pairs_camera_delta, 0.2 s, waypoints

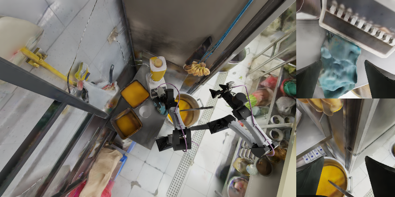R 506 -82 997, -40 -78 48, 91 -40 10, 83. L 108 14 1121, -39 -25 88, 76 -63 16, 85. Camera 1156, -1 -26 -96

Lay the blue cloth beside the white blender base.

R: position x=+0 y=+0 z=+0 grip=+1 | L: position x=-3 y=+9 z=+14 rotation rx=-1.7 ry=+1.0 rz=+0.7 grip=+1
